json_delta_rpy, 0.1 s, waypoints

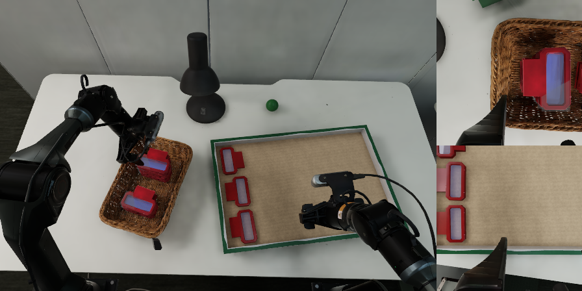R 195 -266 179, 33 4 -94, 12 -99 0, 91. L 381 207 137, -4 -27 -96, -97 22 -2, 91. Camera 0 0 889, 46 0 -89, 2 -100 1

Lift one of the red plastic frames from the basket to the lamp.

{"right": {"position": {"x": -0.6, "y": -0.4, "z": -0.5}, "rotation": {"roll": 0.2, "pitch": -0.4, "yaw": 0.0}, "grip": 0.89}, "left": {"position": {"x": -10.2, "y": 9.8, "z": -20.0}, "rotation": {"roll": 0.2, "pitch": -0.2, "yaw": -0.1}, "grip": 0.88}}
